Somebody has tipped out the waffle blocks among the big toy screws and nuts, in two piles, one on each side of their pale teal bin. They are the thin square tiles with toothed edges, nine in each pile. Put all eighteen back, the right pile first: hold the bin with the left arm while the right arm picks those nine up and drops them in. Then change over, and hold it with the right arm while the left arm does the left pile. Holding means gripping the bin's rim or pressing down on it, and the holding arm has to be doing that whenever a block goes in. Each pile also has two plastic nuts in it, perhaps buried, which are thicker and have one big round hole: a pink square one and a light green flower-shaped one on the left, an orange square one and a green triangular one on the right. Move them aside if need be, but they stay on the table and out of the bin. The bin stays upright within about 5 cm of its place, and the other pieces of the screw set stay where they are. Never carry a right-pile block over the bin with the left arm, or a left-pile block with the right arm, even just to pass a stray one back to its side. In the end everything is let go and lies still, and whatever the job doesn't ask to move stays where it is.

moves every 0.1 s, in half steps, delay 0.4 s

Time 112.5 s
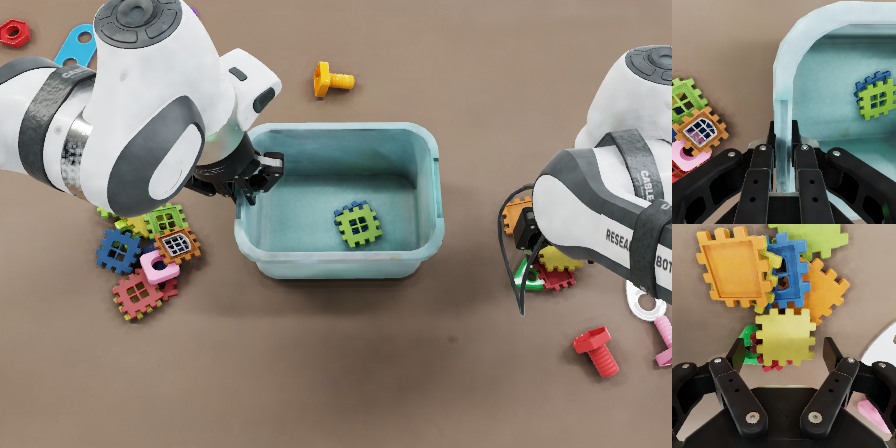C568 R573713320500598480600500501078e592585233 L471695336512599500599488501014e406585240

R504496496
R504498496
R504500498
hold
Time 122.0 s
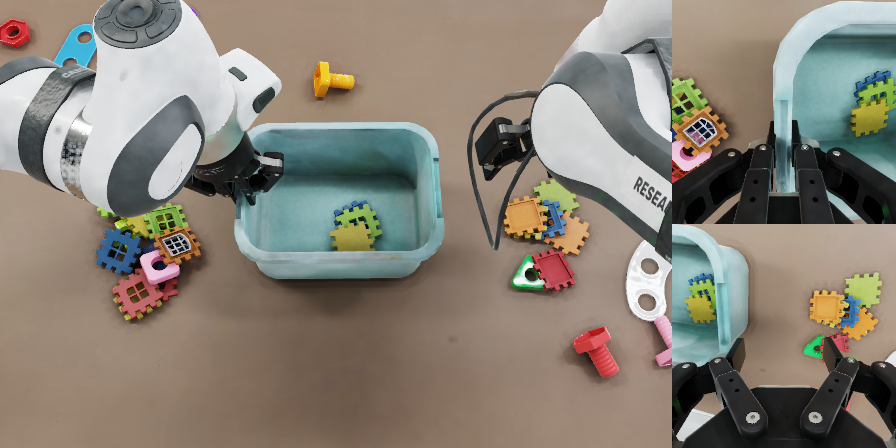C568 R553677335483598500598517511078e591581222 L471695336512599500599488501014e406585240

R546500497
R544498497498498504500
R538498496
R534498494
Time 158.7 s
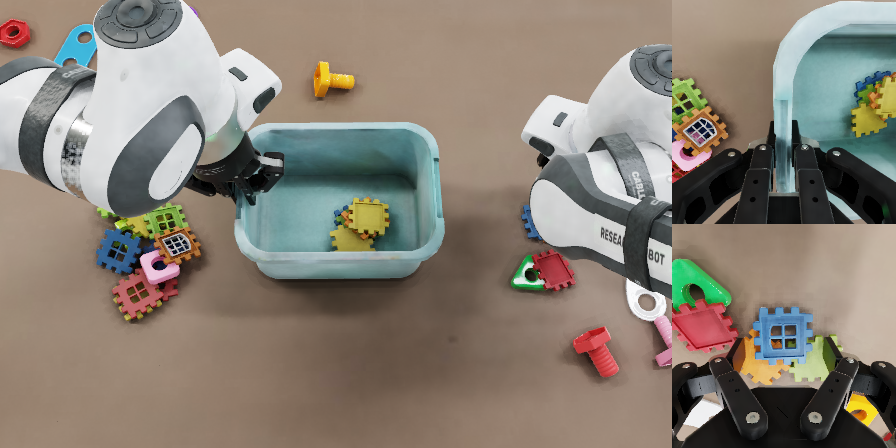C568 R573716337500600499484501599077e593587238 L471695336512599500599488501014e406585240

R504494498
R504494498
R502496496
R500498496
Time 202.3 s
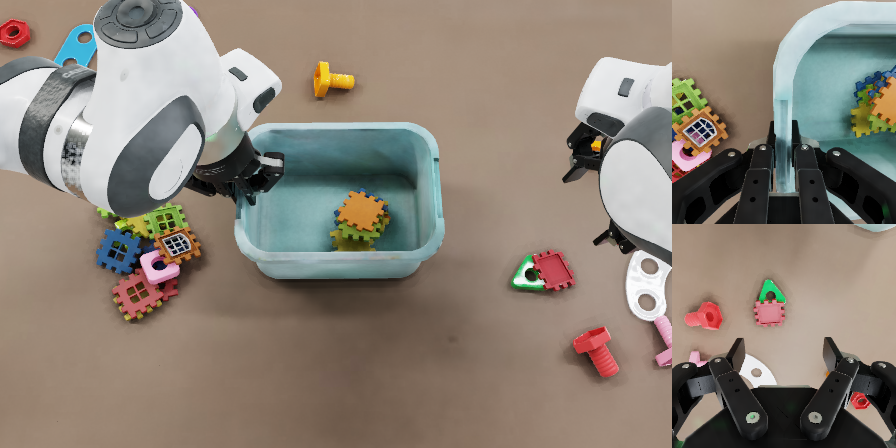C568 R570677323492600500470498595078e594579208 L471695336512599500599488501014e406585240

R520494465
R514494467
R514494469
R514494471
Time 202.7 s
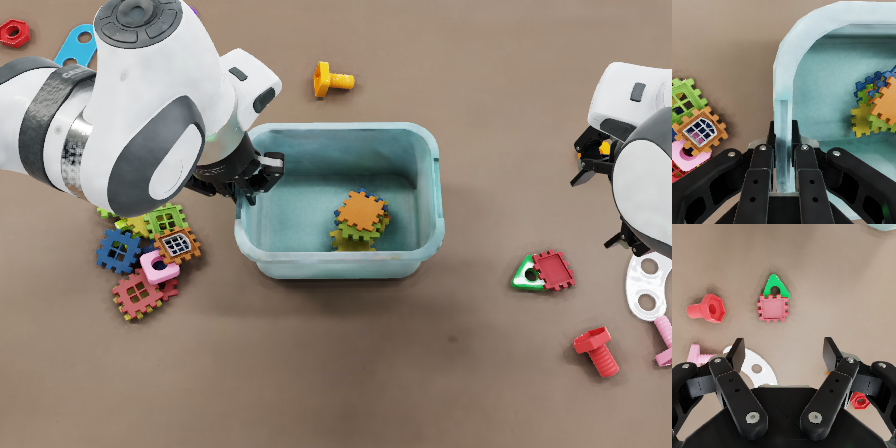C568 R573677322491600499466498594078e595579207 L471695336512599500599488501014e406585240

R514494471
R512494473
R507494480
R501494486
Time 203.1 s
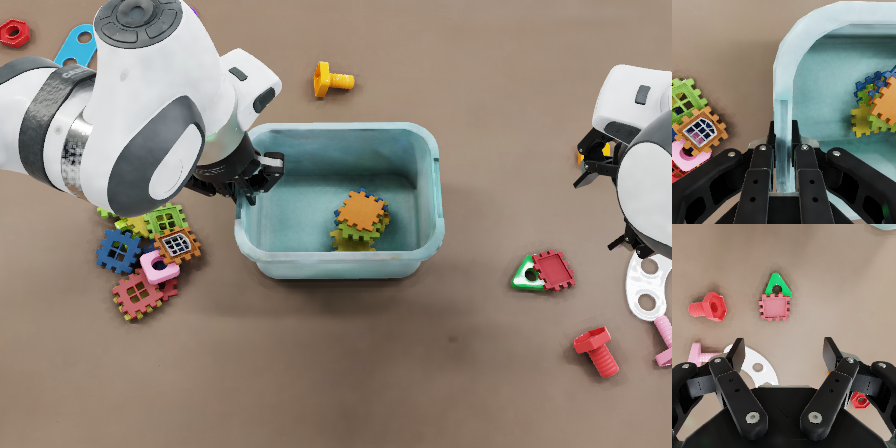C568 R573677321491600500466497594078e595579206 L471695336512599500599488501014e406585240

R498498494
R496500502
R496504506
R496504506
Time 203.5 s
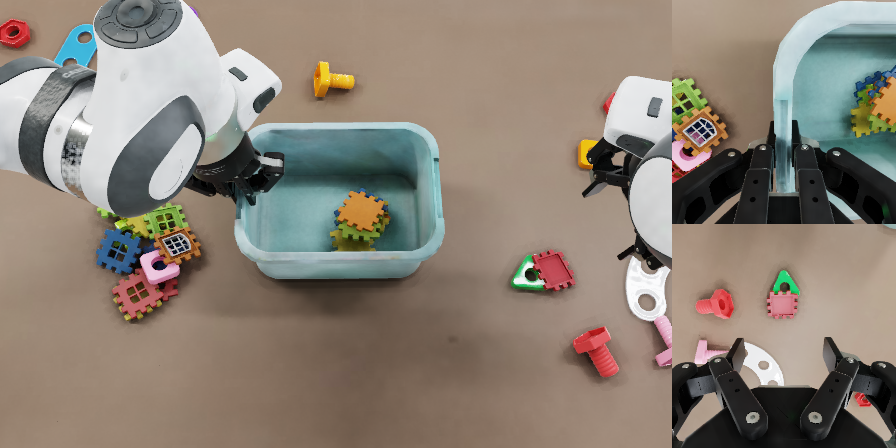C568 R575676318492600500465497594078e595579202 L471695336512599500599488501014e406585240

R498504506
R498504506
R499504508
R498504506
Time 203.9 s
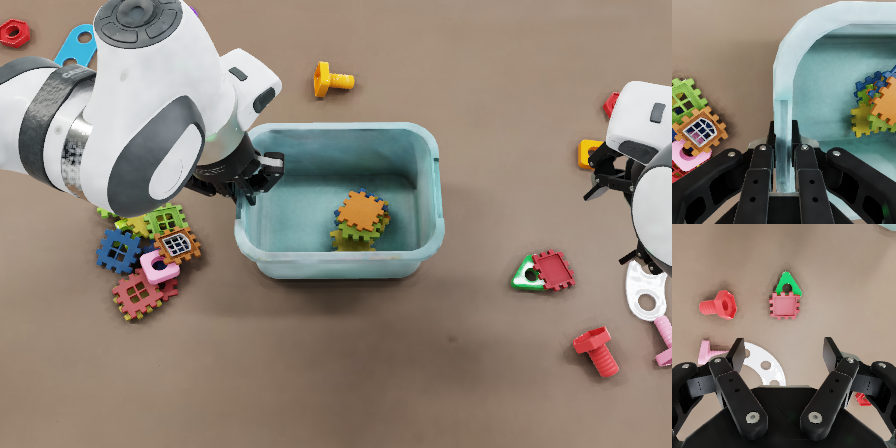C568 R575676317492600501465496594078e595579201 L471695336512599500599488501014e406585240

R498504506
R499502508
R499500508
R499498508
R499496508
R498496504
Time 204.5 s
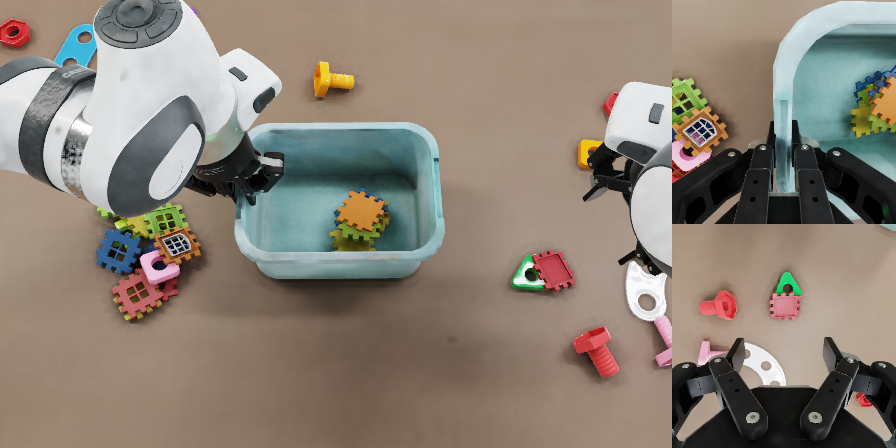C568 R575676317492600500465497594078e595579201 L471695336512599500599488501014e406585240

hold
hold
hold
hold
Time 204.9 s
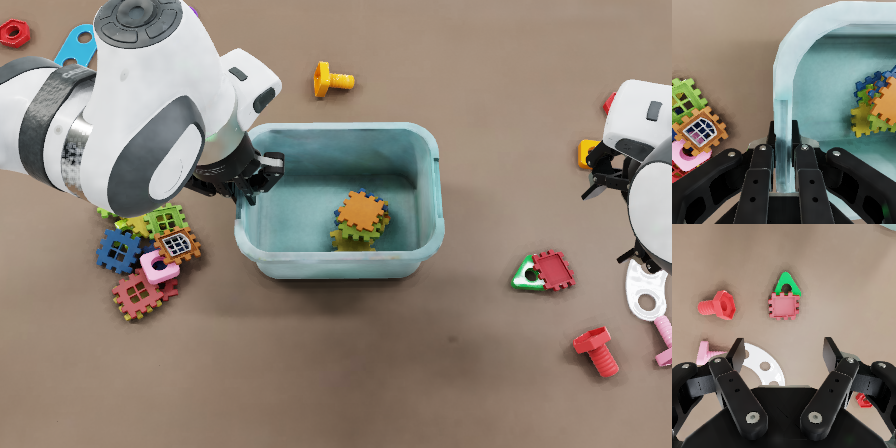C568 R575677318492600500465497594078e595579202 L471695336512599500599488501014e406585240

R500526498498500498500
R498554496498500496500
R496580496499500492500
R496598496501500490500
R498604496503502488500
R502602496503502488500
R508598496505502486500
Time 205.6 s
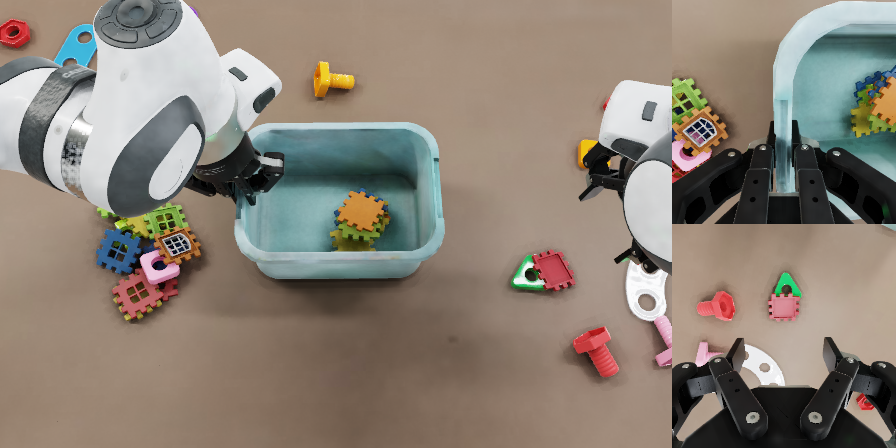C568 R574679318492600499464498593078e595579204 L471695336512599500599488501014e406585240

R508596498505502486500
R508594498505502488500
R508594498505502490500
R508582498505502492500
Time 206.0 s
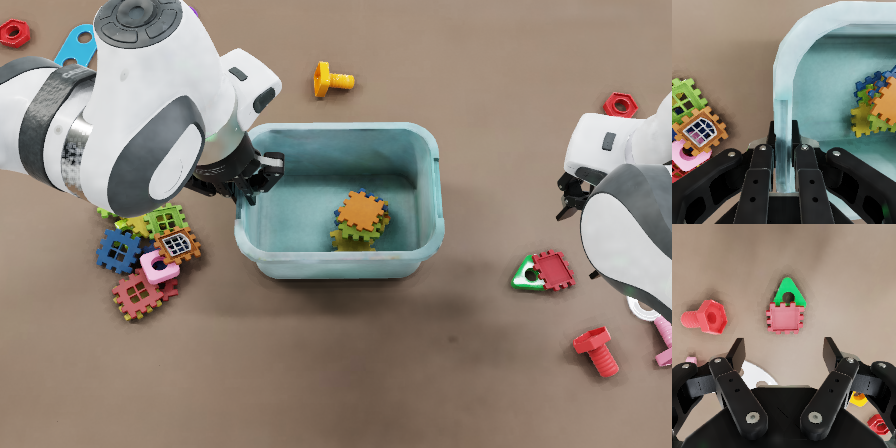C568 R572693317494600497464500593078e593580210 L471695336512599500599488501014e406585240

R508572498506502494500
R506556498506500494500
R506546498506500494500
R506530500506500494500
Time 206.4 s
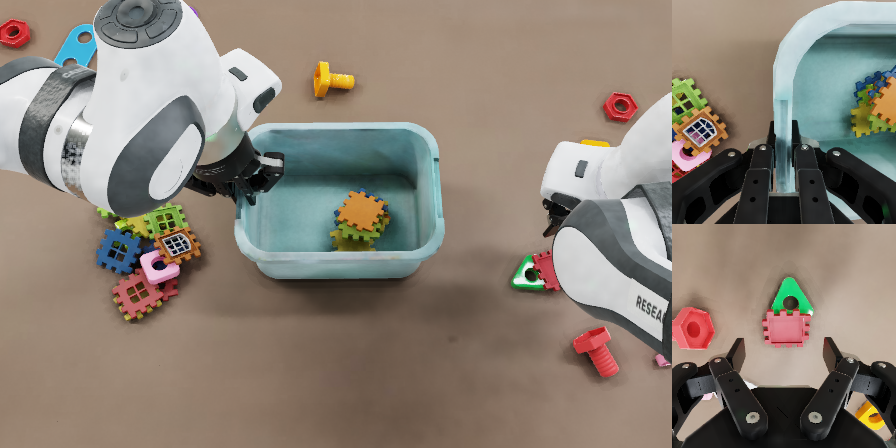C568 R573707317497600497465501594078e593580217 L471695336512599500599488501014e406585240

R504518500506500494500
R504506502506500494494
R504500504506500494494
R502498506506500494494
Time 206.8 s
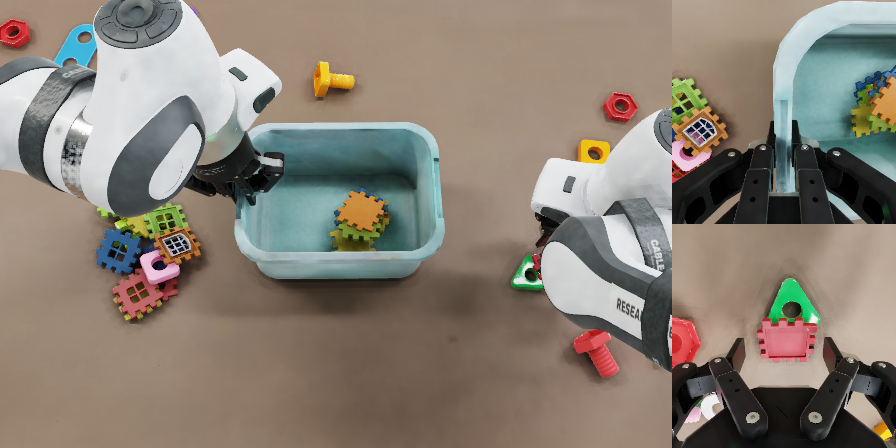C568 R573715317497600497465502594078e592582223 L471695336512599500599488501014e406585240

R502498506506500494500
R502498506506500494494
R504498504506500494494
R504498504506500494489
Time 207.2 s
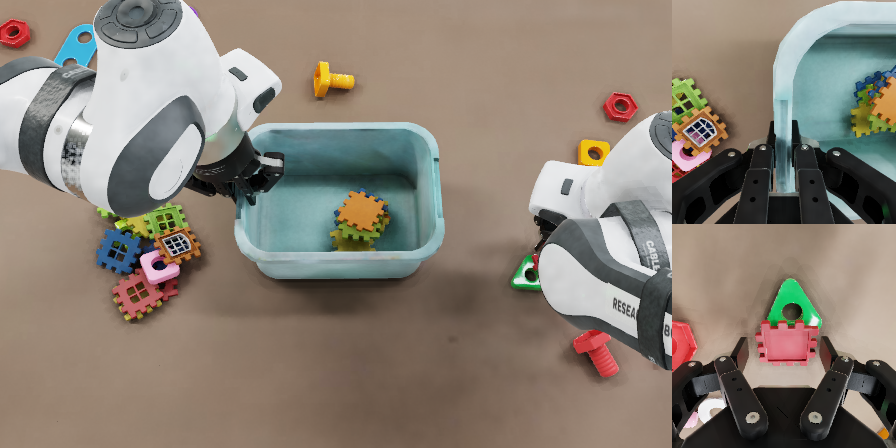C568 R573716317497600497465502594072e592582224 L471695336512599500599488501014e406585240

R502500502506500496494
R500500500504500498470
R500500496502500498475
R502502494502500500477
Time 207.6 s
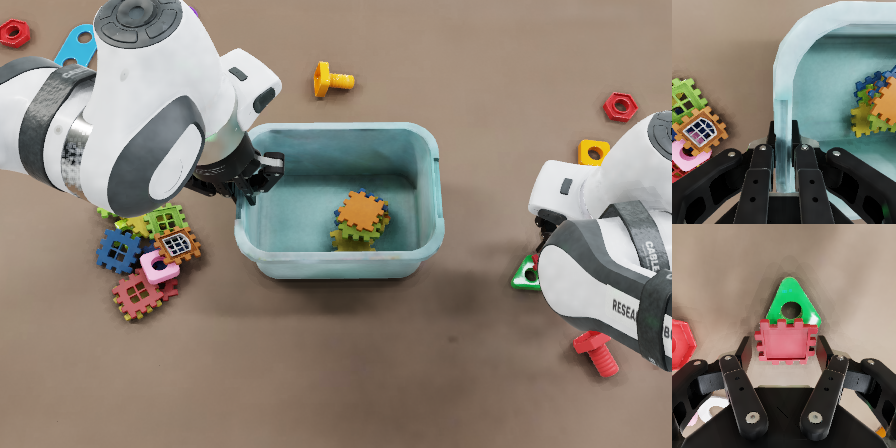C568 R573716318499600498465502594066e592582224 L471695336512599500599488501014e406585240

R501502492500500500486
R502492494500500500486
R502482494500500500486
R504442494
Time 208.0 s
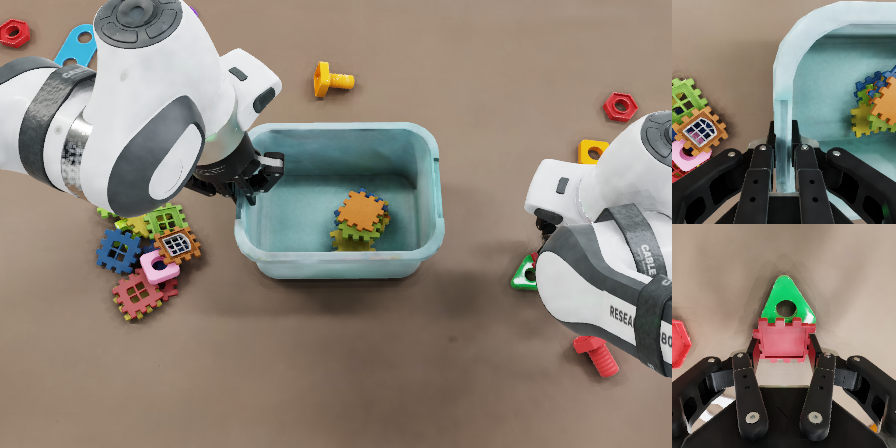C568 R573716319500600499465501594050e592582224 L471695336512599500599488501014e406585240

R503404492500500502490
R505368492500500506490
R507344492499500508490
R507338490499500512490
R505342488497500516490
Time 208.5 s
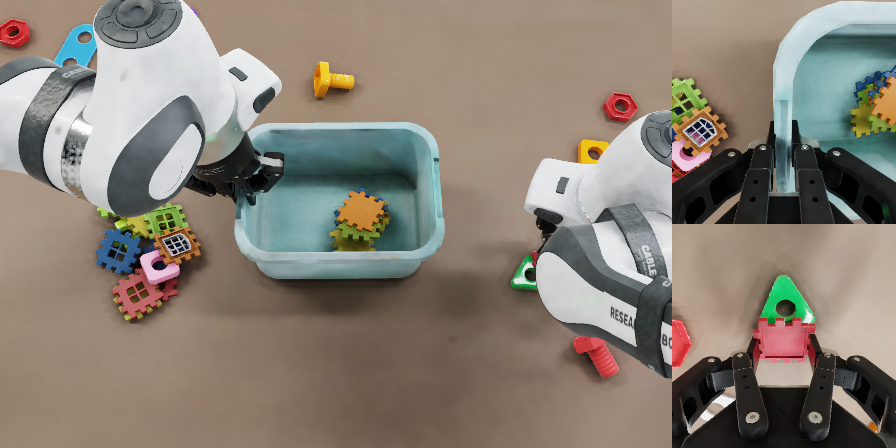C568 R573714319500600500465500594050e592582222 L471695336512599500599488501014e406585240

R501348488497498518490
R499354490497496518490
R495396490497494516490
R491436491497494512490
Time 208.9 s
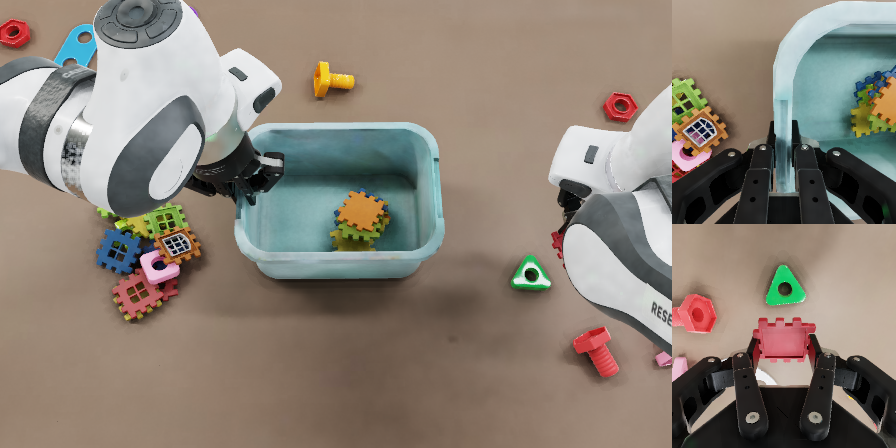C568 R575695319500600501466499594050e593580211 L471695336512599500599488501014e406585240

R489470491495494510490
R489488491495494510490
R489490491495494510490
R490488493495494510490
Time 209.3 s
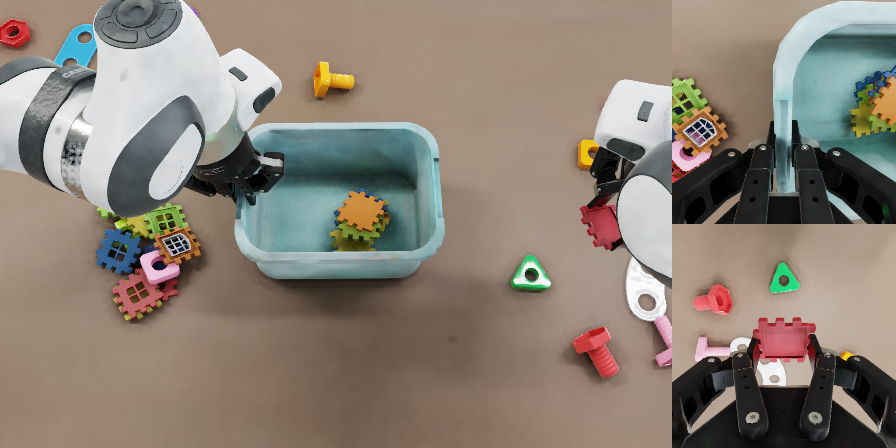C568 R576677319496600502468497595050e595579202 L471695336512599500599488501014e406585240

R492488495497494508490
R496488498498496506490
R496492500
R498496500
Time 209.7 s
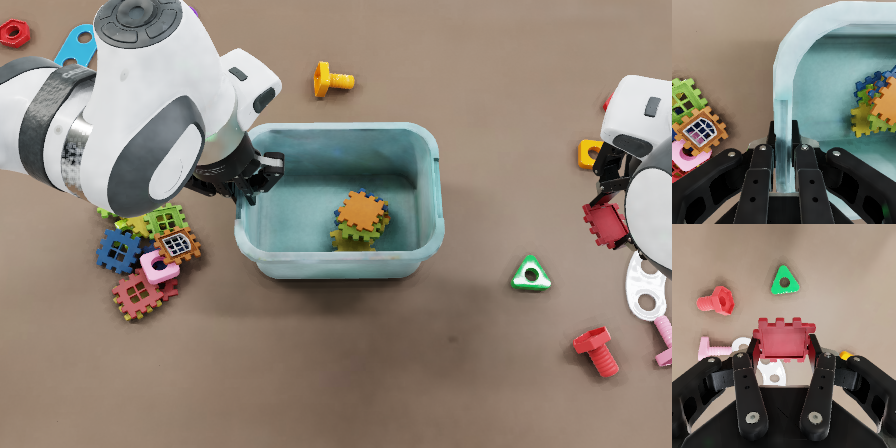C568 R576675318494600501467497594050e595579201 L471695336512599500599488501014e406585240

hold
hold
hold
hold
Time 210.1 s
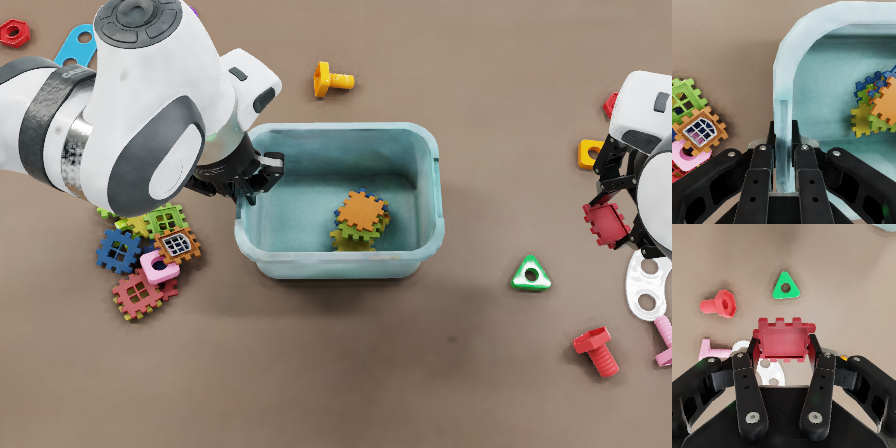C568 R575674318491600500465497594050e595579202 L471695336512599500599488501014e406585240

hold
R472504506498514498490
R443506514498528496490
R417508523496540496490
R402512532496544494490
R398516540496546494490
R401520546496548494490
R403520550498548494490
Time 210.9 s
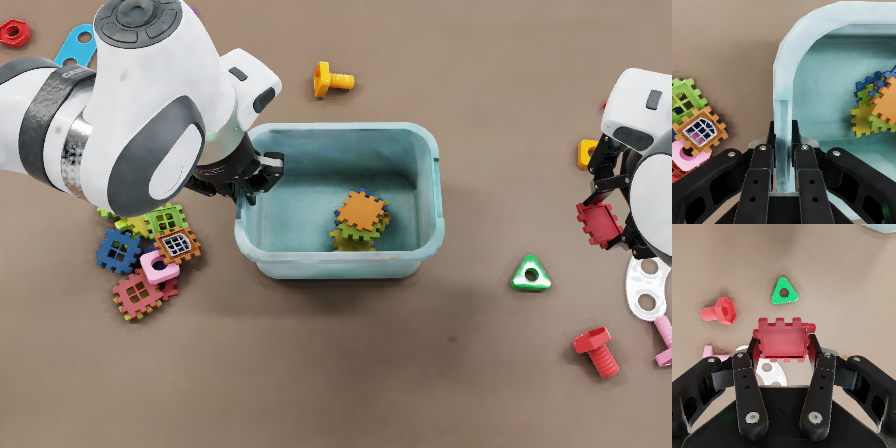C568 R571673318491600500471498596050e595579202 L471695336512599500599488501014e406585240

R405520552498548492490
R405520554499548492490
R407520554499548490490
R407520554501548490490
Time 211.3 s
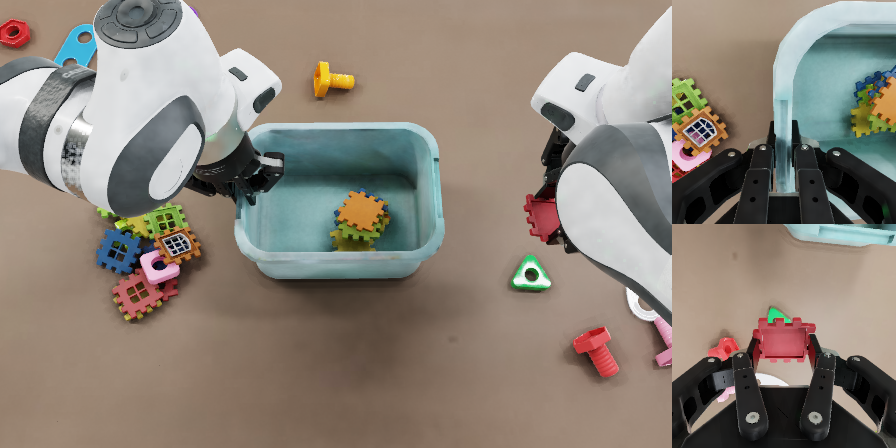C568 R556674319492600499493501600050e592580207 L471695336512599500599488501014e406585240

R407520554501548490490
R405518552501546490490
R405518552501546492490
R405518550501546492490
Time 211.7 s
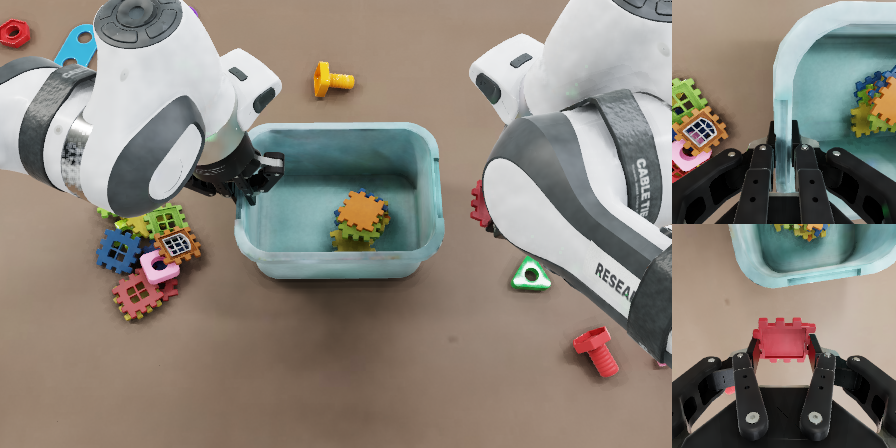C568 R542675323494600498517503599050e589581216 L471695336512599500599488501014e406585240

R405520550499548492490
R409530546499544490490
R411542546499542490490
R428566541499530492490
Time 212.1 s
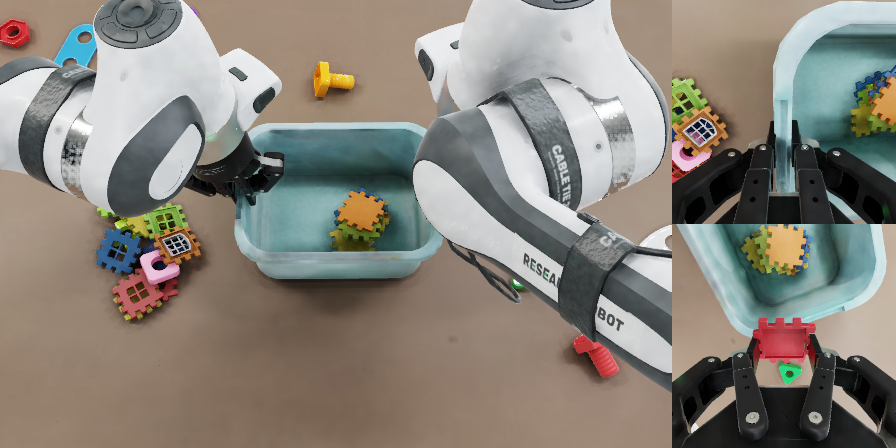C568 R528676328496600499539503592050e586583225 L471695336512599500599488501014e406585240

R444584536502518494490
R466598530502510496490
R480604529504506498490
R488584525506504498490
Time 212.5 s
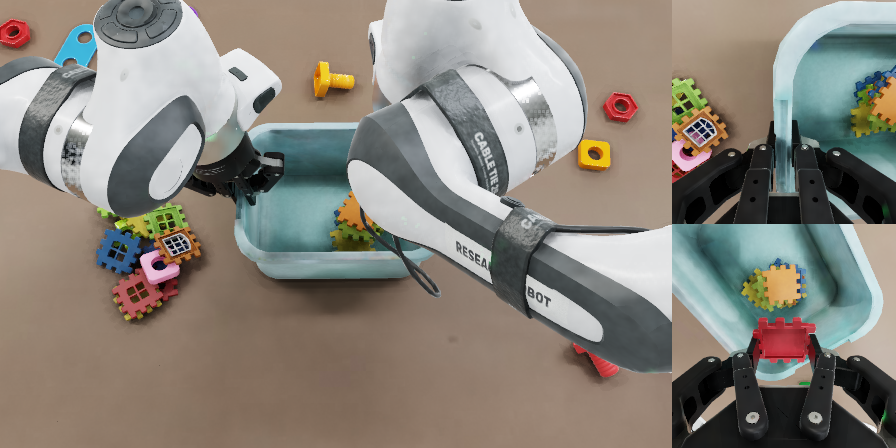C568 R515679332498600499558502582050e581586234 L471695336512599500599488501014e406585240

R491564519506504498490
R495540514508504498520
R497522510508504498520
R497494510508502498520
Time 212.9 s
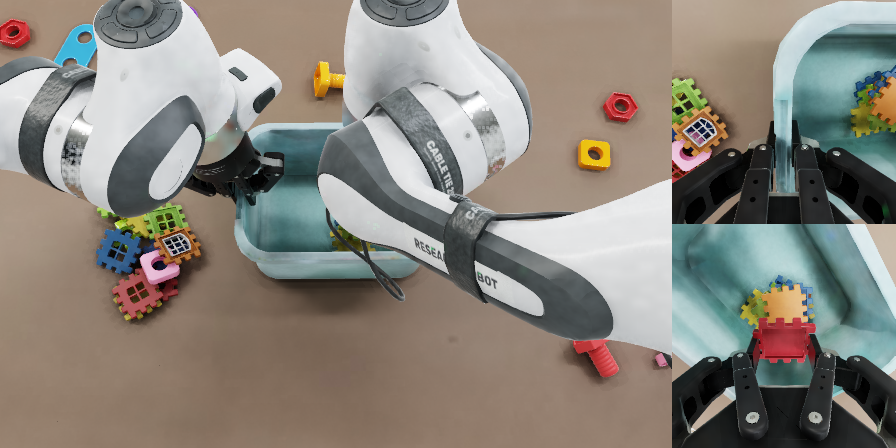C568 R510692334499600496561503579050e578591242 L471695336512599500599488501014e406585240

R499472508508502498511
R499454508508514499500
R498438506506526500500
R504432502504540502486
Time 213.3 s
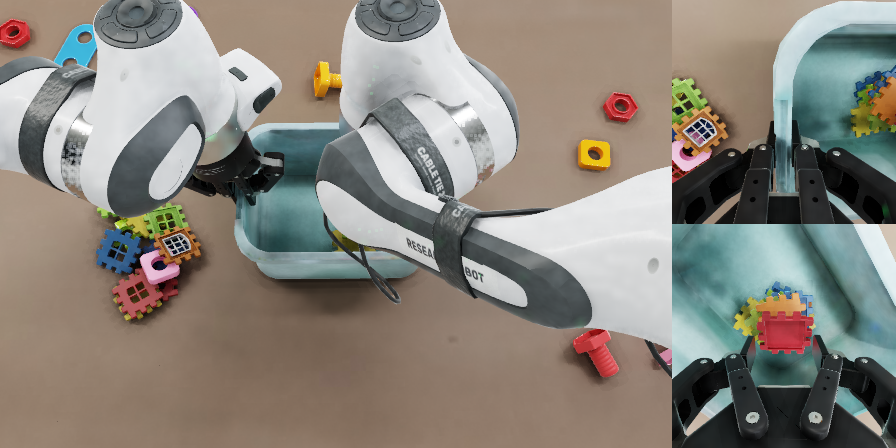C568 R510697335499600496562504579065e577593245 L471695336512599500599488501014e406585240

R508432499502548504486
R520438497500552506486
R532446496498554506500
R546458497498556506500
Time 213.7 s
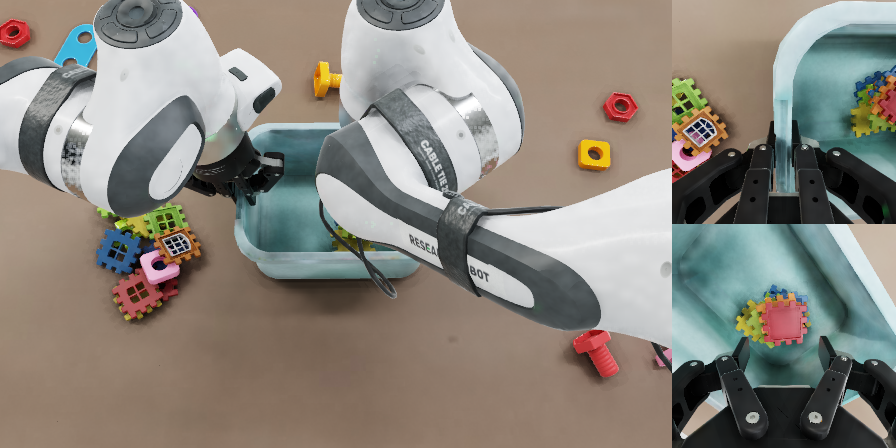C568 R509692336499600498566502575070e578592243 L471695336512599500599488501014e406585240

R556470496498556506500
R562484494498556506500 L500500500500500500530
R567494488496556506500 L500500500500500500531
R569500486496556506500 L500500500500500500531
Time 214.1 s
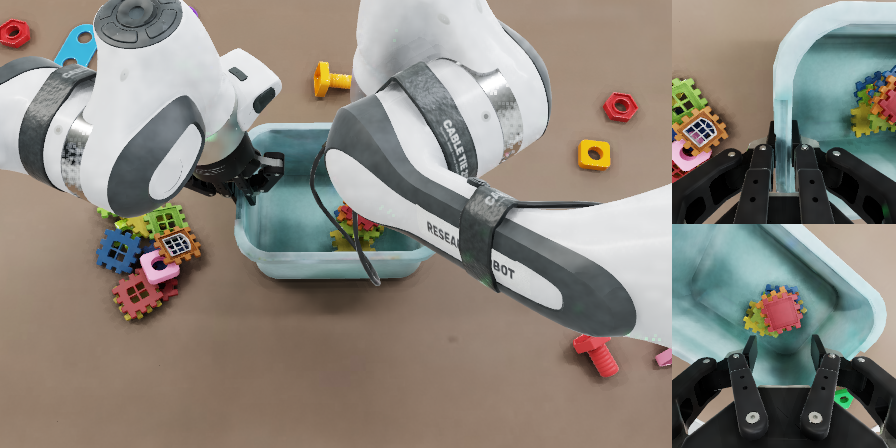C568 R512682336496600499582504557056e579589239 L471695336512599500599488501014e406585240

R569504486496556506500 L500500500500500500520
R563504488498552506500 L494470500500500500540
R556506491500548506500 L490442501498500500533
R546506491500542504500 L488422499498500500531
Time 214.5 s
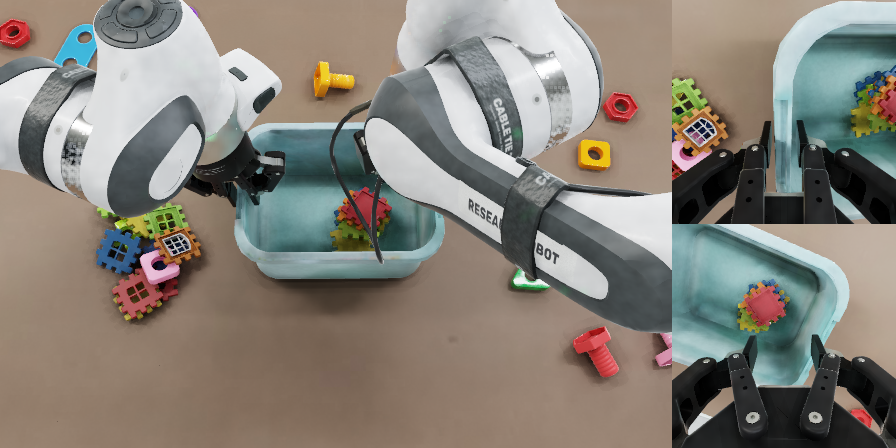C568 R520678337492600498594508533056e582587236 L471695336512599500599488501031e406585240

R530506492502530504500 L466416502498496500518
R516506493504520502500 L448422503498492500506
R508506494504512502500 L440438504498490500500
R504506496504508502500 L426462507496488500500
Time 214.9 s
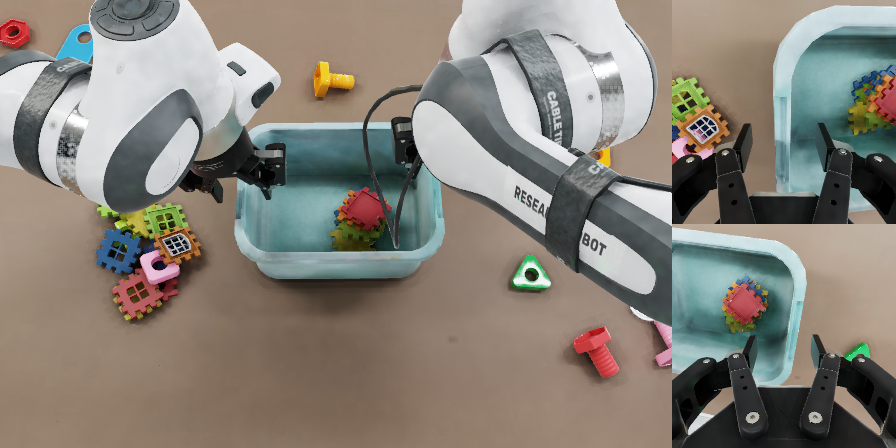C568 R529678337489599497599511510056e585585232 L471691336512599500599488501065e405584239

R502504496504508502500 L422482509496488500500
R502504498504508502500 L422496509496488500500
R504504496504506500500 L442506504496494500500
R504502496 L448508497496496500500
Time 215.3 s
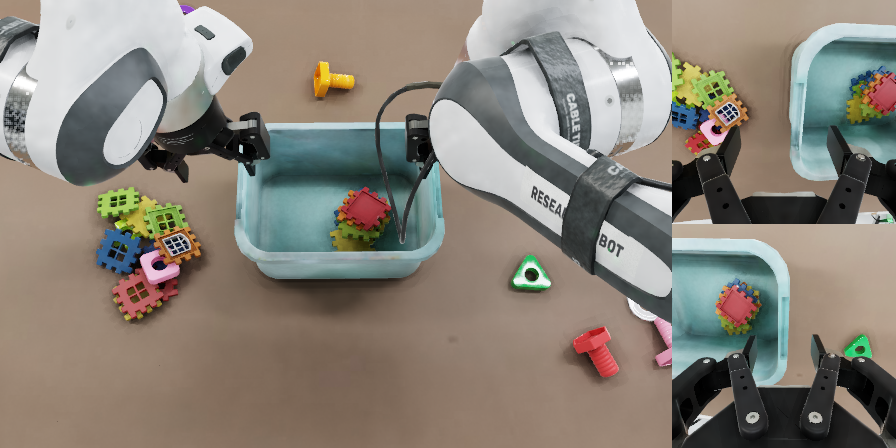C568 R531678336489599497599512503056e586584231 L464679337511599501599489505078e402583233

R502500496 L456506495496496500500
L457504493
L460504495
L463504492498498500500
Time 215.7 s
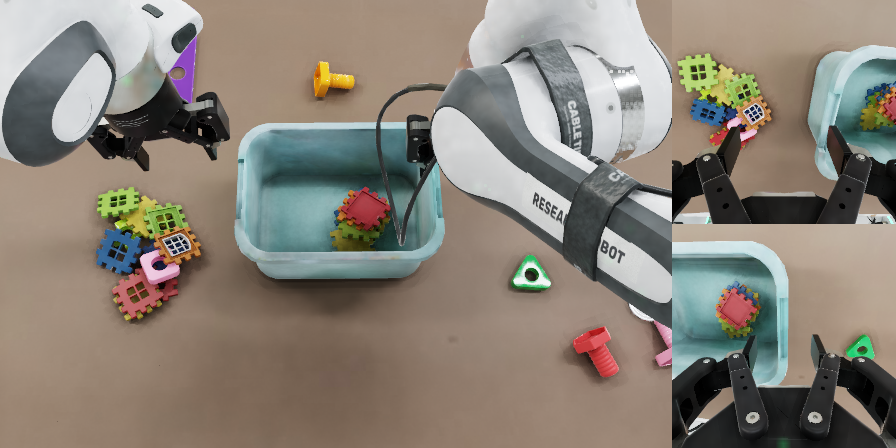C568 R532679336488599499599512500056e586584230 L453677340511599501599489511078e400582232

L469504492
R500502504 L473504492
R500502504 L473504492
R500502504 L474504494498500500500
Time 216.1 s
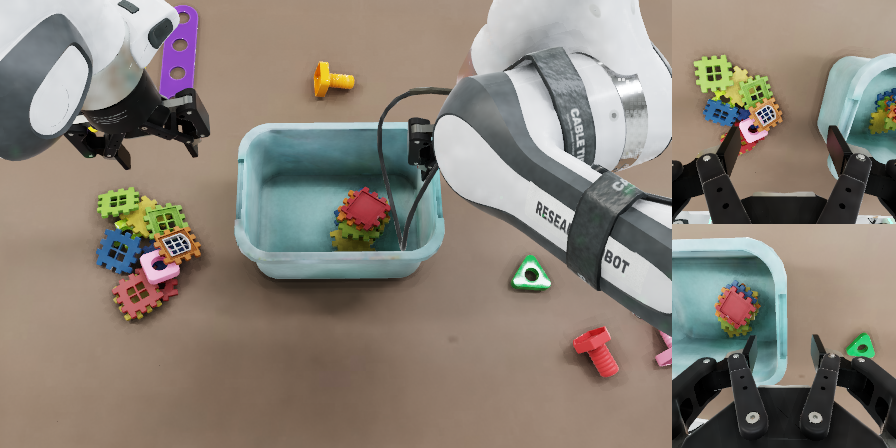C568 R532679335488599499599512499056e587584229 L448677341510599500598490514078e399582231

L476504494
L481504491
L487506491
L489506489
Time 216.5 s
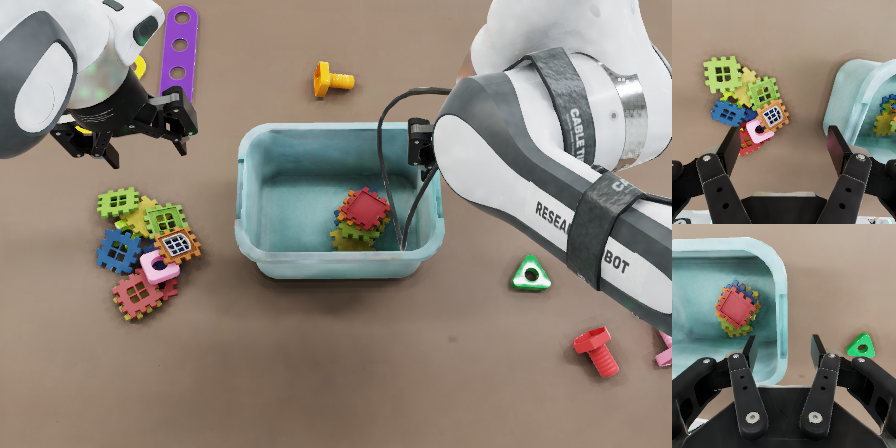C568 R532679335488599499599512499056e587584229 L445677341510599500598490515078e399582230

L491506491
L491504491
L494504492
L496502494
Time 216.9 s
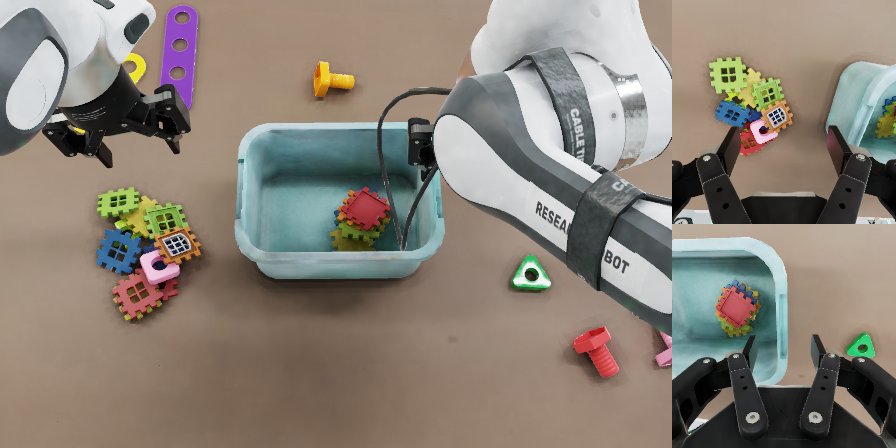C568 R532679335488599499599512499056e587584229 L443677341510599500598490516078e398582230

L500500496
hold
hold
hold
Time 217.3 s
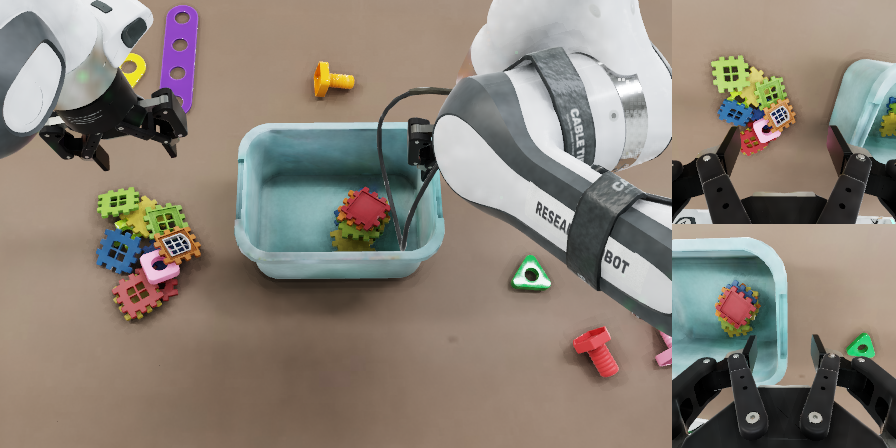C568 R532679335488599499599512499056e587584229 L442677340510600500598490515078e398582230

hold
R498498504
R498498502
R498498502
hold
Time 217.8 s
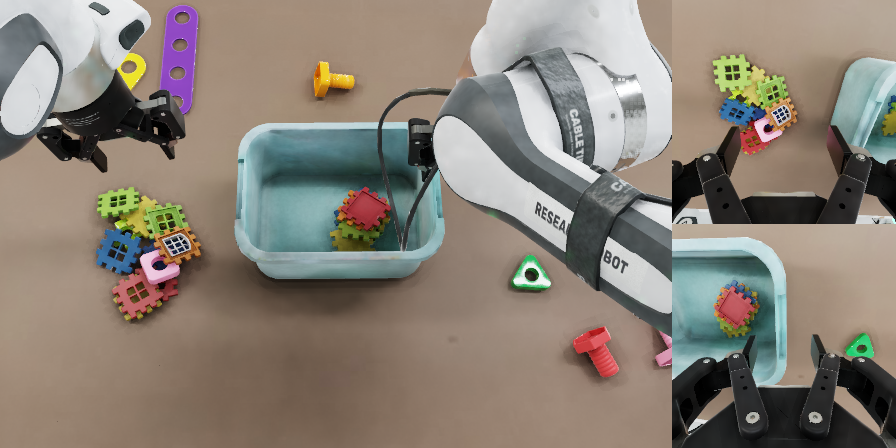C568 R532679335488599499599512500056e586584229 L442677340510600500598490515078e398582229

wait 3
L470500506500496502500
L444500509500492502500
L425500513500490502500
L435498510500492502500
L442498506500494502500
L452498501500494502500
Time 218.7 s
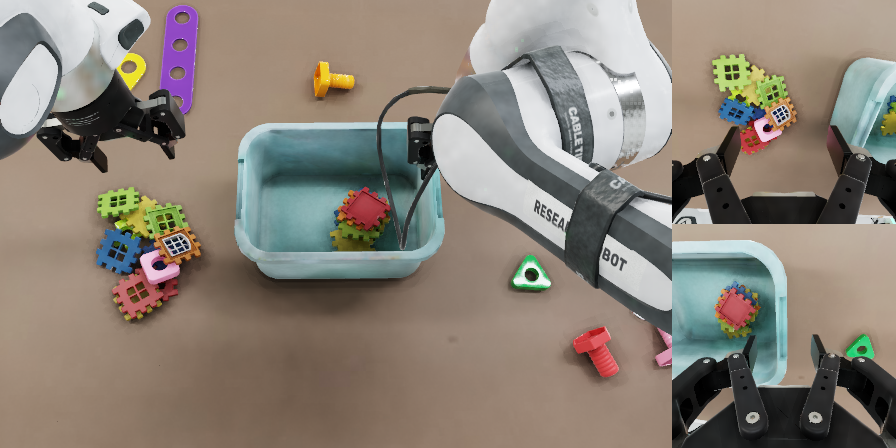C568 R532679336488599500599512500056e586584229 L441677340510599500598490516078e398582229

L458498501
L460498501500496504500
L464498500
L468498500
